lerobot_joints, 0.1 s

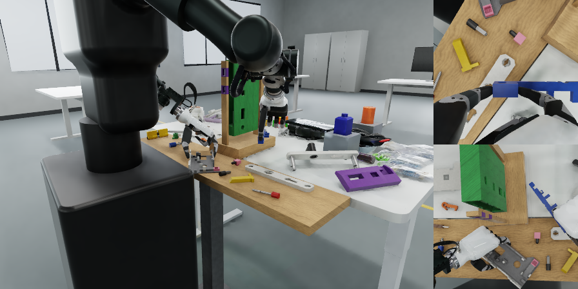R joints 25 -36 47 95 -125 30 6, 353 -177 113, -14 14 -98, 75 66 -2, 30, tips -3 111 204, -4 161 211, -13 120 143, -34 125 145, -52 130 146. L joints -49 18 18 -92 90 20 29, 253 5 26, -27 -43 -86, 85 -53 0, 81, tips 10 84 207, 12 185 215, 20 120 144, 41 126 145, 59 131 145. Camera -231 -769 348, 55 78 -30, 81 -58 -1
{"right_j1.pos": 24.5, "right_j2.pos": -36.0, "right_j3.pos": 46.6, "right_j4.pos": 94.7, "right_j5.pos": -125.0, "right_j6.pos": 29.6, "right_j7.pos": 6.4, "right_grip.pos": 29, "right_thumb_x.pos": -2.8, "right_thumb_y.pos": 110.6, "right_thumb_z.pos": 204.2, "right_index_x.pos": -4.0, "right_index_y.pos": 161.1, "right_index_z.pos": 210.6, "right_middle_x.pos": -12.7, "right_middle_y.pos": 120.2, "right_middle_z.pos": 143.3, "right_ring_x.pos": -33.8, "right_ring_y.pos": 124.7, "right_ring_z.pos": 144.7, "right_little_x.pos": -51.8, "right_little_y.pos": 130.4, "right_little_z.pos": 146.1, "left_j1.pos": -49.4, "left_j2.pos": 18.2, "left_j3.pos": 17.6, "left_j4.pos": -91.9, "left_j5.pos": 89.8, "left_j6.pos": 19.9, "left_j7.pos": 28.9, "left_grip.pos": 78, "left_thumb_x.pos": 9.8, "left_thumb_y.pos": 84.2, "left_thumb_z.pos": 207.0, "left_index_x.pos": 11.9, "left_index_y.pos": 184.6, "left_index_z.pos": 214.7, "left_middle_x.pos": 20.2, "left_middle_y.pos": 119.7, "left_middle_z.pos": 144.0, "left_ring_x.pos": 40.6, "left_ring_y.pos": 125.6, "left_ring_z.pos": 145.0, "left_little_x.pos": 58.5, "left_little_y.pos": 130.8, "left_little_z.pos": 145.5}

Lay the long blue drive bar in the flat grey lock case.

{"right_j1.pos": 21.9, "right_j2.pos": -39.7, "right_j3.pos": 45.7, "right_j4.pos": 99.6, "right_j5.pos": -127.0, "right_j6.pos": 28.7, "right_j7.pos": 6.6, "right_grip.pos": 0, "right_thumb_x.pos": -2.8, "right_thumb_y.pos": 110.6, "right_thumb_z.pos": 204.2, "right_index_x.pos": -4.0, "right_index_y.pos": 160.9, "right_index_z.pos": 210.5, "right_middle_x.pos": -12.7, "right_middle_y.pos": 120.2, "right_middle_z.pos": 143.3, "right_ring_x.pos": -33.8, "right_ring_y.pos": 124.7, "right_ring_z.pos": 144.7, "right_little_x.pos": -51.8, "right_little_y.pos": 130.4, "right_little_z.pos": 146.1, "left_j1.pos": -49.4, "left_j2.pos": 18.2, "left_j3.pos": 17.6, "left_j4.pos": -91.9, "left_j5.pos": 89.8, "left_j6.pos": 19.9, "left_j7.pos": 28.9, "left_grip.pos": 34, "left_thumb_x.pos": 9.8, "left_thumb_y.pos": 84.1, "left_thumb_z.pos": 206.9, "left_index_x.pos": 11.9, "left_index_y.pos": 184.6, "left_index_z.pos": 214.7, "left_middle_x.pos": 20.2, "left_middle_y.pos": 119.7, "left_middle_z.pos": 144.0, "left_ring_x.pos": 40.6, "left_ring_y.pos": 125.6, "left_ring_z.pos": 145.0, "left_little_x.pos": 58.5, "left_little_y.pos": 130.8, "left_little_z.pos": 145.5}
